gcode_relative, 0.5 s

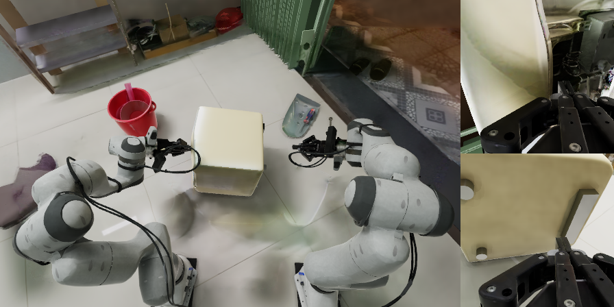R 520 -215 243, 27 89 -36, 96 -26 9, 0. L 499 259 243, 26 -86 -44, -1 45 -89, 0. Camera -111 41 1218, 52 4 -86, 4 -100 -2

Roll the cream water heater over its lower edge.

T1 G91 G1 X2.8 Y6.9 Z-6.9 A0.1 B0.0 C0.4 S0.3
T2 G91 G1 X-0.7 Y-14.1 Z13.9 A3.2 B0.0 C0.0 S0.2
